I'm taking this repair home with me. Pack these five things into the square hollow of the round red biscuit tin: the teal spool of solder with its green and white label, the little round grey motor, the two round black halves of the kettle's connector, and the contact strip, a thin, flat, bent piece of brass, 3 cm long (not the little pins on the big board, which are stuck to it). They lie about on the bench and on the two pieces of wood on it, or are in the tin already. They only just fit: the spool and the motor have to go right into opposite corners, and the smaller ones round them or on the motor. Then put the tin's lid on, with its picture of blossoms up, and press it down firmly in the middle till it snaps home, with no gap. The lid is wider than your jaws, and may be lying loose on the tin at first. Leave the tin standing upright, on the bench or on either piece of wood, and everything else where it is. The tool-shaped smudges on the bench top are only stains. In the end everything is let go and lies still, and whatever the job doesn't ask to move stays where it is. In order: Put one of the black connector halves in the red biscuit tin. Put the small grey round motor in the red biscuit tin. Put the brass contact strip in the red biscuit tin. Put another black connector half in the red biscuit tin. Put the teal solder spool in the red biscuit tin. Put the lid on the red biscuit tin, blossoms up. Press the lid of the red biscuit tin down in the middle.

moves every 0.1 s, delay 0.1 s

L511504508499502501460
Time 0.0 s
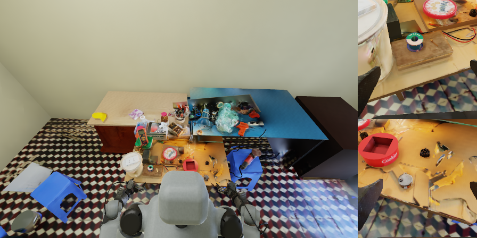C546 R584778356478556580597500526101e573741210 L426783358527560576595496469100e423734213

L522509517498504502460
L537513528497506502460
L546515534496507502472e457524540
L553515538496509502484e453526552
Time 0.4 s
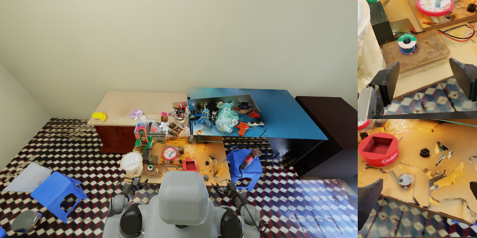C546 R584778356478556580597500526101e573741210 L435787366528563572594498465056e415739221

L554518536495510502492
L552519537495509503500
L551523534494510505500e420483602
L551524534494511505500e445488608
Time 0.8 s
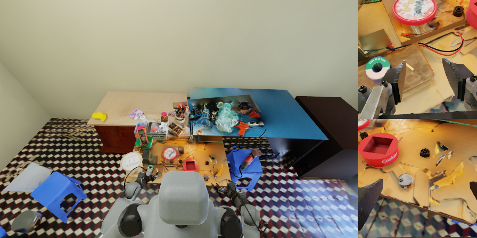C546 R584778356478556580597500526101e573741210 L456793381533569565590499456044e391743250

L549522536495510504500
L548519539496509504500
L548519538496509505500e500493600
L545520539496509506500e509489596
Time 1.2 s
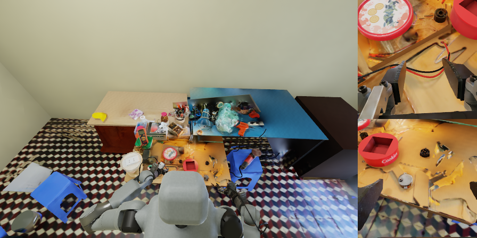C546 R584778356478556580597500526101e573741210 L476802393537575555583499445044e381741290

L545518541496509505500
L540516537497507504500
L534516532497506504500
L524514523497505503500e520487546
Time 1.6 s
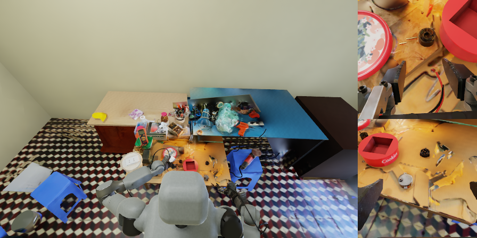C546 R584778356478556580597500526101e573741210 L495808407539579547577500436044e389738321

L516509518498504503500e515487534
L506504511
L503501504
hold
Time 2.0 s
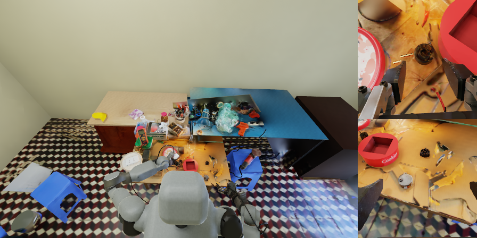C546 R584778356478556580597500526101e573741210 L501811412539582543574501432044e395735333

hold
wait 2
L505509503
L509517506
L509520507
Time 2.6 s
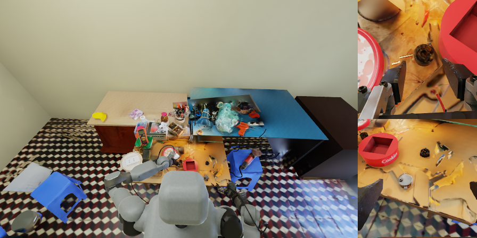C546 R584778356478556580597500526101e573741210 L503813413539582543574500432044e396735334

L506519507e509493516
L502511505e504490513
L497504504
L498500502
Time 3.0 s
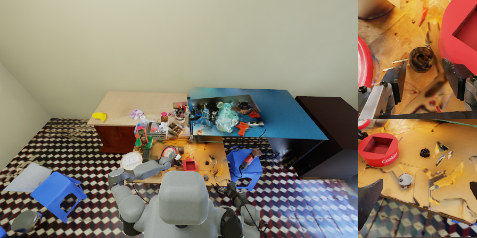C546 R584778356478556580597500526101e573741210 L505819415539582542574500432044e400735337

hold
hold
hold
R500500500500500500460 L500500501500500500460
R500500500500500500460 L500500500500500500460
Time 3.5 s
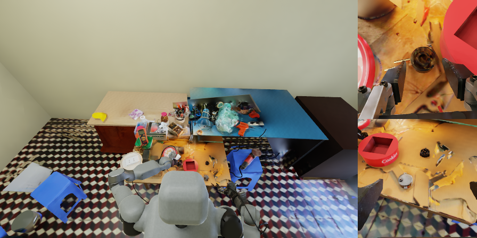C546 R584778356478556580597500526096e573741210 L505819415539582543574500432039e400734338

R500500500500500500468 L500500500500500500467
R500500500500500500487 L500500500500500500470
L500500500500500500470
L500500500500500500470
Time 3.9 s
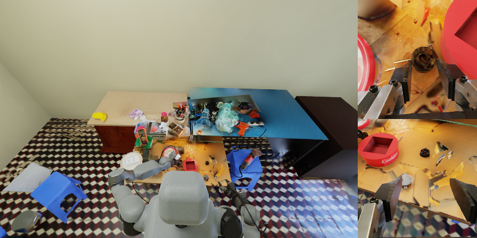C546 R584778356478556580597500526060e573742210 L505819415539582543574500433030e400734338

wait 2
R494512506497497498500 L500488500
R488524512493493496500 L501476500
R480538520489489495500e560507534 L516466498
R476548525487486493500e571509550 L532463496500499500490e513489521
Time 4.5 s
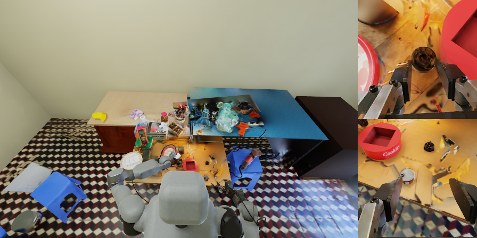C546 R582784359476563574595498532060e583742216 L506814415538582543574501433030e400733339

R472554526485485492500 L550474492e526495527
R473554528485485492500 L555487494501500500490
R476552522486485492500 L549505492
R483549517487487492500e562460599 L539515493
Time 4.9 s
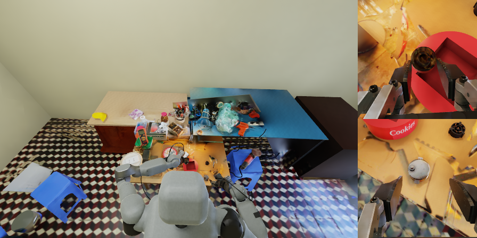C546 R571804371469578555586498551060e618737241 L524805413538581544575501434030e410733346

R487536513490491494500e534473576 L524518496e522497515
R495525512494494495500 L517515497e516490516
R496513506497497498500 L505507502
R499504502e504494512 L500503501
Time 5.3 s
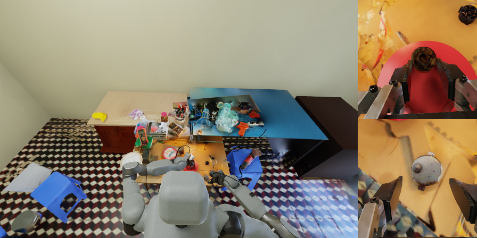C546 R566817376469586541580500560060e634728267 L534810410538581544575500434030e418734351

Re504493506
hold
hold
hold
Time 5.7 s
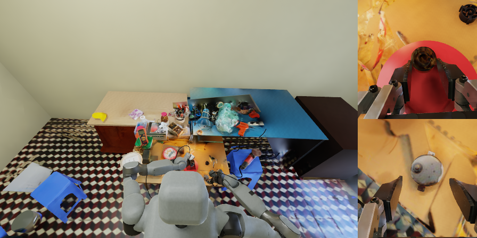C546 R566817376469586540579500561060e635726270 L534811411538582544575500434030e419733351

hold
L500503499
L501505499
L501507498e503488509
L502508498e504485511
L500507500
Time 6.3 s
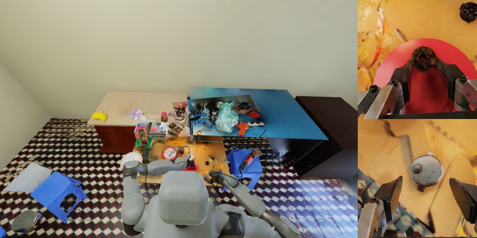C546 R566817376469586540579500561060e635726270 L534813410538582544576500435030e419732353

L501507499
L502506499e504491507
L502507499e505489508
L500506500
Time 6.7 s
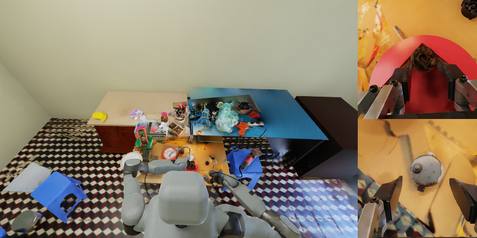C546 R566817376469586540579500561060e635726270 L534815410538582544576500435030e420729355

L500507500
L502507500
L502507500e506495505
L502507500e506493506
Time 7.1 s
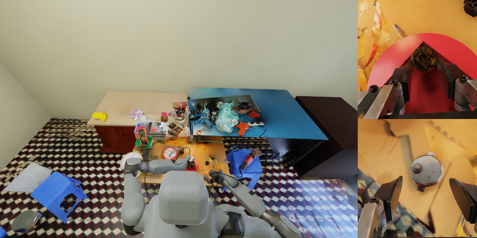C546 R566817376469586540579500561060e635726270 L534818411538582544576500435030e422727356

L501506501
L501506500
L501507500
L502507501
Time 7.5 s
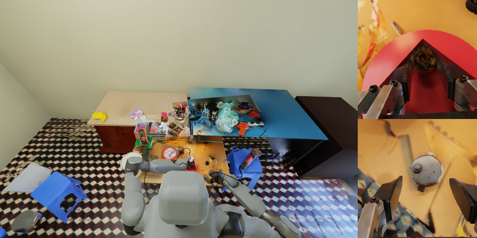C546 R566817376469586540579500561060e635726270 L534820411538582544576500434030e423726357

L502507501
L502507501
L502508500e506498503
L502507500e506498503
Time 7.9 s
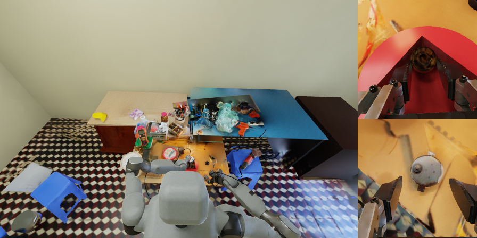C546 R566817376469586540579500561060e635726270 L535822412538582544576500435030e424727357

L501504500
L500502499
L500502499
L500502499
L500502499
L500502498
L500500500
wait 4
L500500500500500500514
hold
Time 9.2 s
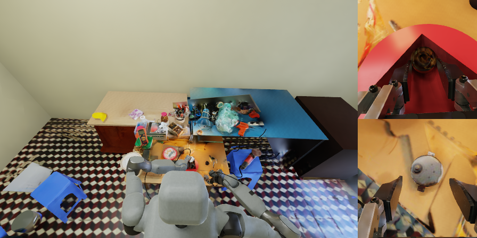C546 R566817376469586540579500561060e635726270 L535823412538581544576500434030e425726358

hold
L500500499500500500493
L500500499500500500490
L500500499500500500492
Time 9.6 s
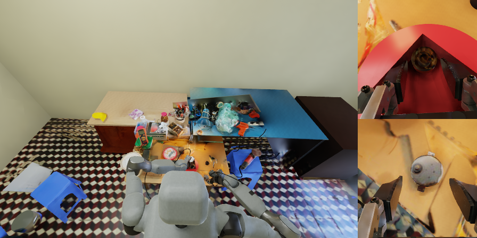C546 R566817376469586540579500561060e635726270 L535823412538581544576500435038e425726358

hold
hold
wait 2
R498509505 L499495499
R496518509 L499489498
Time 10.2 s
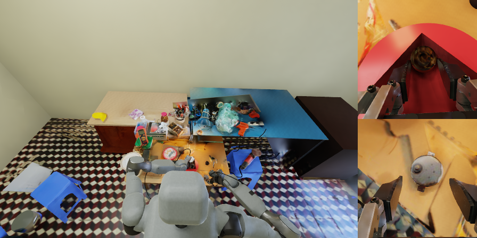C546 R566818376469586540579499561060e634727270 L535823412538582544576500435033e425726358

R495521509e495511514 L498480497
R496518508e498505515 L498473497
R499510505 L498475497
R500505501 L500479497
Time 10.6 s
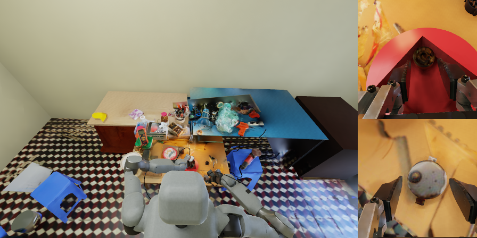C546 R564824380469586540579500561060e633730274 L534816410537582544576500435033e422723358

L500489498
Re503494505 L501495500
Re503494505
R502501500
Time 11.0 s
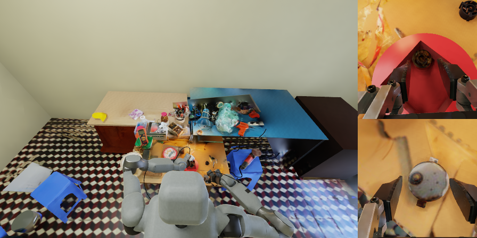C546 R563825380469586540579500561060e633730275 L534813410538581544576500434033e420722358

hold
hold
hold
hold
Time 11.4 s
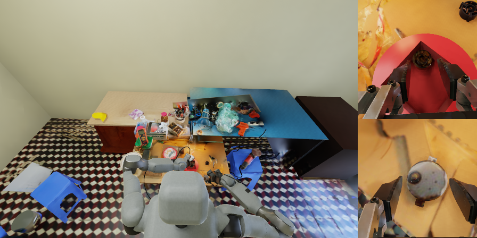C546 R564825380469586540579500561060e633730276 L534812410538581544576500435033e420722358

hold
hold
hold
hold
R501500501500500500460 L500500501500500500491
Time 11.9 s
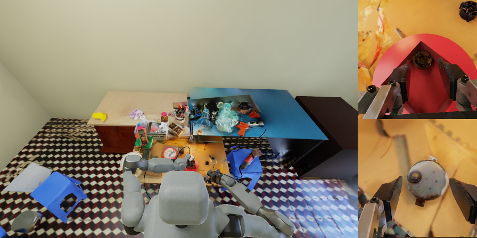C546 R564825380469586540579500561060e634729276 L534812410538581544576500435033e420722358

R501500500500500500460 L500500500500500500491
R500500500500500500460 L500500500500500500493
R499500500500500500460
R499500500500500500460
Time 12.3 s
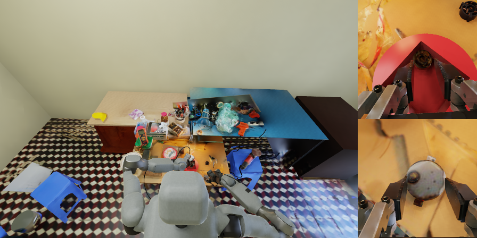C546 R564825380470586540579500561047e634729276 L534812410538581544576500435024e420722358

R499500499500500500460
hold
R498486500 L486499497497496500500
R498472501 L472498494495491501500
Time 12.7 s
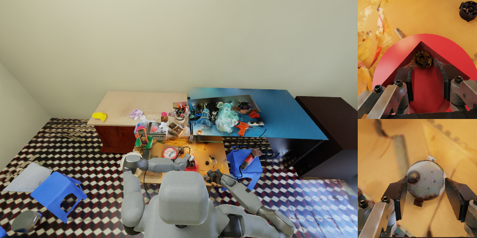C546 R564824379470587539580500560047e635727278 L532812409537582543577499436024e418721357

R483458515501496500490 L455496491492486501500
R469455525501492500490e510463554 L448495485490484501500
R457461535502489500490 L441494485489483501500
R454470539502489499490 L443494483489482501500
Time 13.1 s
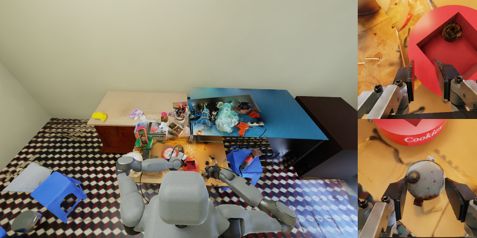C546 R555811385466586537576502565047e636720289 L513811407526588540588495453024e409720353

R449484544501488499490e481482578 L441494485489482501500
R448495547502487498490e472491576 L442493486489482501500
R457506542502490498490 L440492489490481501500
R467514534501492499490 L441491489490480501500e473494474
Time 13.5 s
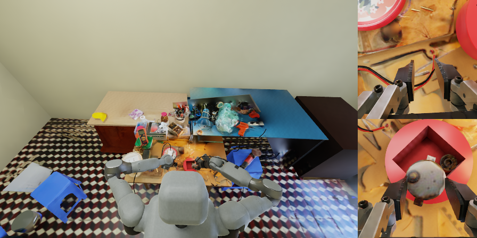C546 R535806400460586532564501577047e630715316 L488810400514595529597492478024e396716345

R477514524500495499490 L439492489490480502500e474495473
R485510518500497499490e483494526 L440494488489481501500
R495505510e492486517 L440495487489481501500
R501501506 L438494489490481502500
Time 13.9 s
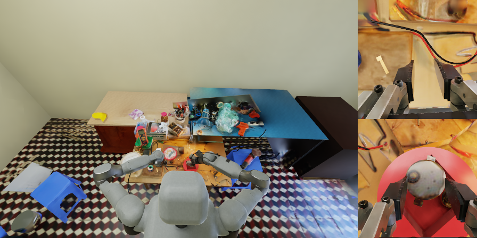C546 R525811408458586529558501582047e622717329 L464807395506599515600493507024e385712335

R503500504 L444494491491483502500
R501499502 L450495493492485502500
R501499502e499484507 L463497495494489502500
R501499502e499480509 L473498497496492501500
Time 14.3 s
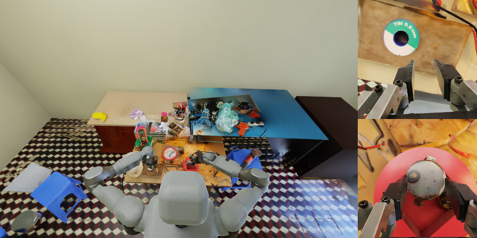C546 R525811409459587529558501582047e621714331 L443805392501600503596498530024e379708328

R503499502 L487499499498496500500
L494499501
hold
hold
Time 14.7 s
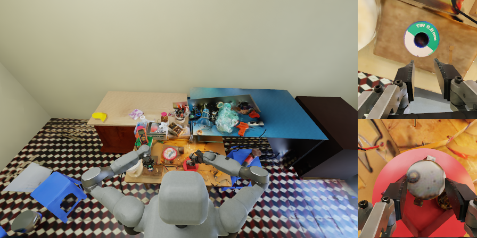C546 R526811409459587529557500582047e621711332 L438805391500600500594500535024e377707326

hold
hold
hold
hold
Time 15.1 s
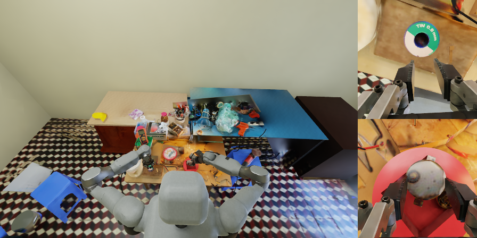C546 R526811409459587529558500582047e621710333 L438805391500600500594500535024e377707326

hold
hold
R499502500500503500490
R499504500500506500490
R499507497500504501490
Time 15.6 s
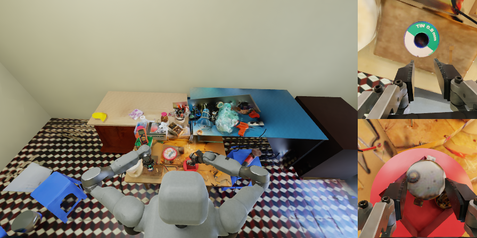C546 R526811410460586531560499580047e621710333 L438805391500600500594500535024e377707327

R499507497500502501490e498492505
R501505499e497487508
R501504501
R500505501
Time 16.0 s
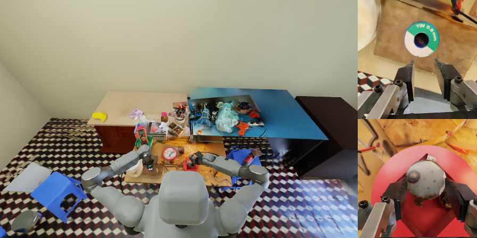C546 R525813409460586532563500578047e621709334 L438805391500600500594500535024e377707327

R500507501
R501508501e494493508
R500508501e493491509
R501506502
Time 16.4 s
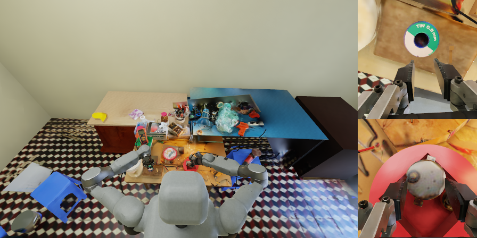C546 R525816409460586532563500578047e619708336 L438805391500600500594500535024e377707327

R501506502
R501507502
R500507500e494495507
R500508500e494494508
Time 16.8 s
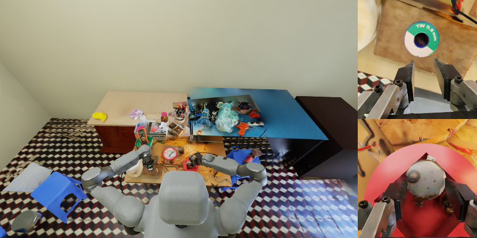C546 R525818410460586532563500578047e618707337 L438805391500600500594500535024e377707327

R500507501
R500506502
R500506502
R500507501
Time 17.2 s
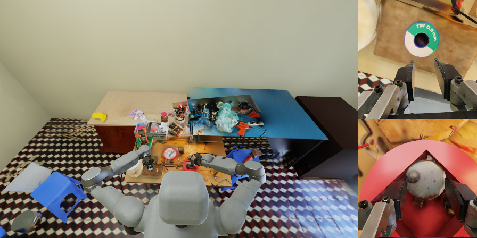C546 R524820410460586532563500578047e616706339 L438805391500600500594500535024e377707327

R500507501e494497506
R500505500e495496505
R501502501
hold
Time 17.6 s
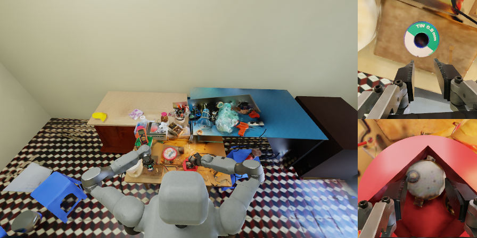C546 R524822410460586532563500578047e615705341 L438805391500600500594500535024e377707327

hold
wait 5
R500500500500500500514
hold
hold
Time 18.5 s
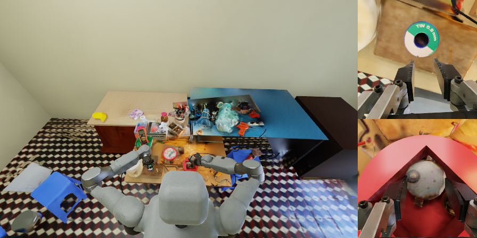C546 R524822411461586532563500578051e615705341 L438805391500600500594500535024e377707327

R500500500500500500493
R500500500500501500490
R500500500500501500492
hold
